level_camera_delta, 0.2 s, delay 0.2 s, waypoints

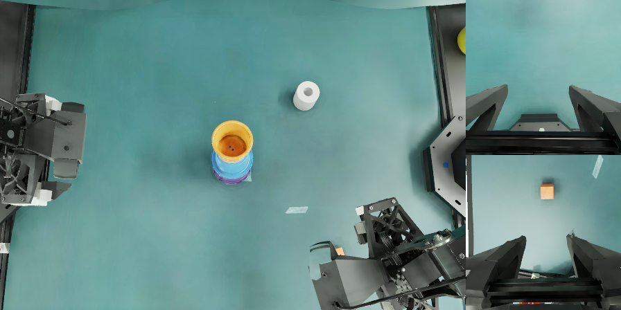R 201 603 -21, -2 100 -1, -27 1 96, 43. L -252 622 124, 25 97 -1, -2 0 -100, 65. Camera 790, 0 98 21, 100 0 0

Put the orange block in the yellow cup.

R501560499502505497501 L500500500501500501501
